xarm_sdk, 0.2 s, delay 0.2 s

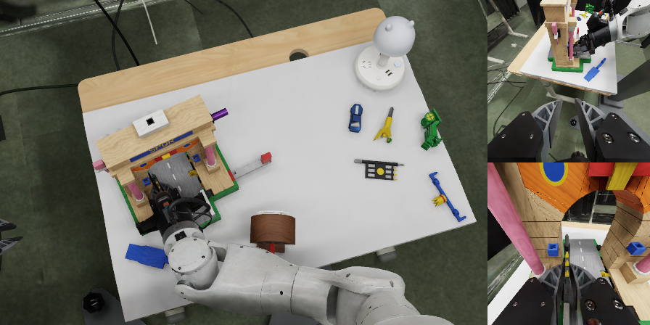R 441 51 95, 84 17 -52, 20 -98 -1, 6. L 389 328 222, 15 -60 -78, -97 -24 0, 21. Camera 83 -37 1230, 31 -8 -95, -26 -96 0
right.set_servo_cartesian([440.8, 51.0, 95.3, -179.3, -58.9, 10.9])
right.set_gripper_position(63)
left.set_servo_cartesian([389.2, 327.5, 222.0, -179.9, -38.5, -76.3])
left.set_gripper_position(228)

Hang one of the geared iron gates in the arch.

right.set_servo_cartesian([439.7, 51.0, 91.2, -179.4, -58.8, 11.0])
right.set_gripper_position(0)
left.set_servo_cartesian([389.2, 327.7, 221.8, -179.9, -38.5, -76.2])
left.set_gripper_position(235)
